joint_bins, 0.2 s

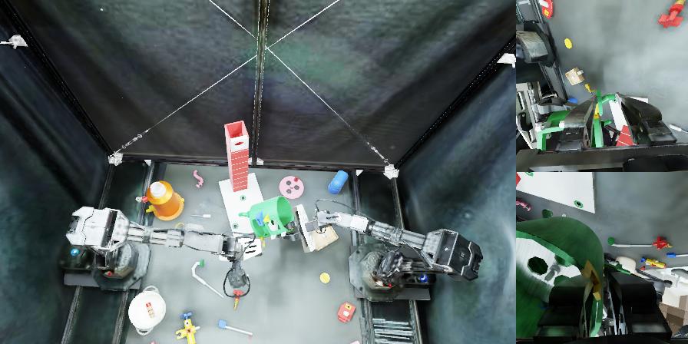R joints -29 -18 48 71 28 67, 84 -92 178, -8 80 -60, -89 -33 -32, 3. L joints 0 7 13 8 38 78, 29 -22 156, 9 -51 -85, -8 85 -52, 35. Camera -207 7 1226, 44 -2 -90, 4 -100 4

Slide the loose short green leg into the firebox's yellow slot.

128 128 128 128 128 128 0 128 128 128 128 128 128 0
